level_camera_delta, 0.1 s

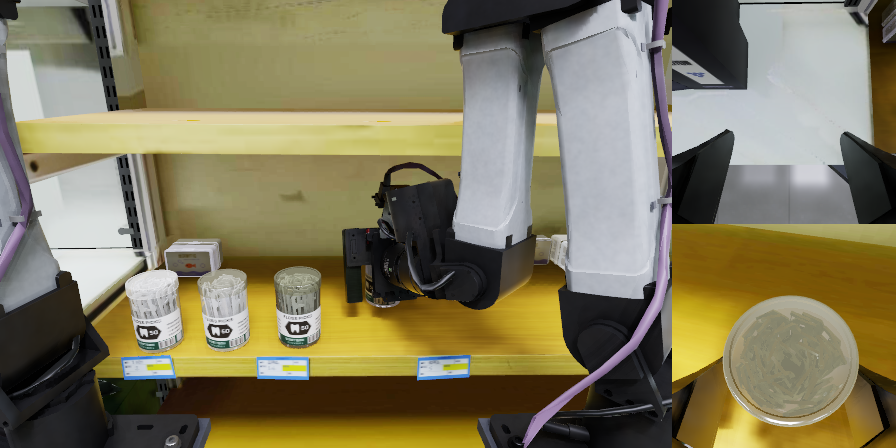R 65 269 547, -24 30 92, 97 3 24, 87. L -499 68 436, 0 56 83, 100 0 0, 87. Camera 298, 0 30 95, 100 1 0

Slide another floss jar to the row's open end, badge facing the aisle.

R500500500500500500500
